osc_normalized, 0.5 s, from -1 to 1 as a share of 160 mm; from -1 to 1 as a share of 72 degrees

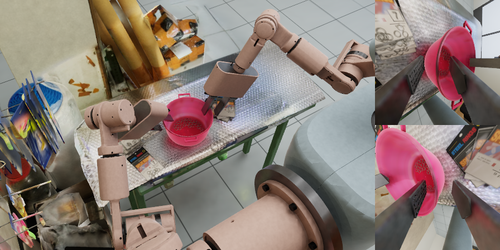R 489 -20 77, 9 42 -90, -19 -88 -43, 43. L 523 140 80, 21 -64 -74, -16 -77 62, 42. Camera -88 414 959, 51 -31 -80, -51 -86 0

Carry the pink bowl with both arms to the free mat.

[-0.017, 0.013, -0.006, 0.000, 0.001, 0.003, 0.42, -0.003, -0.007, -0.005, 0.004, -0.004, -0.004, 0.43]
